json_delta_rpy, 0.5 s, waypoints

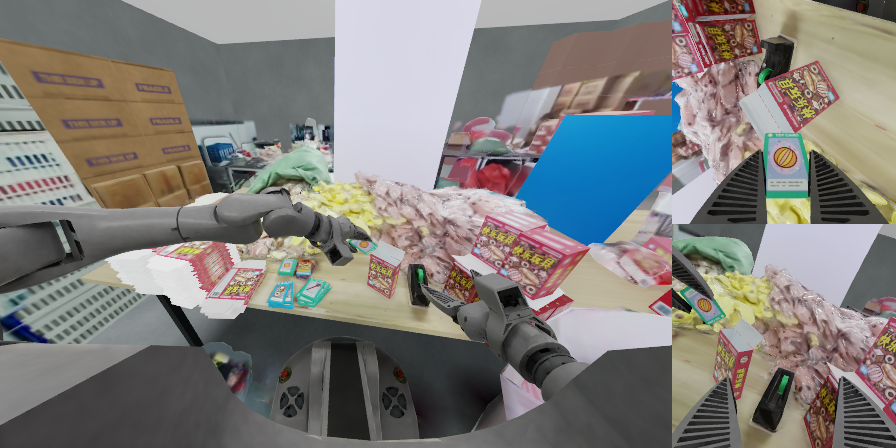R 117 -263 224, 94 -1 -33, 9 -95 30, 119. L 277 -56 227, 54 -58 -61, -2 71 -70, 52. Base. Camera -241 25 599, 87 0 -50, 0 -100 0

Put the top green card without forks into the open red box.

{"right": {"position": {"x": 0.1, "y": 0.0, "z": 0.2}}, "left": {"position": {"x": 3.6, "y": -51.0, "z": 15.7}, "rotation": {"roll": 20.8, "pitch": 2.5, "yaw": -25.2}, "grip": 0.40}, "base": {"forward": -0.1, "left": 0.1, "turn_left": 0.0}}
